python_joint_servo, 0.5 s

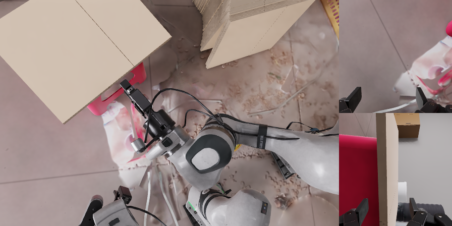R joints 74 28 -17 -98 -110 132 43, 532 370 373, 97 24 -9, 8 3 100, 70. L joints 37 -41 15 -160 14 134 1, 240 568 300, 17 21 -96, 64 -77 -6, 89. Camera 403 399 921, 1 -19 -98, -45 -88 17
right.servo_j([1.289, 0.493, -0.291, -1.708, -1.915, 2.309, 0.746])
right.gripper.move(0.070)
left.servo_j([0.652, -0.719, 0.257, -2.790, 0.253, 2.340, 0.018])
left.gripper.move(0.089)

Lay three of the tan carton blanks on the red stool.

right.servo_j([1.280, 0.498, -0.276, -1.715, -1.926, 2.300, 0.771])
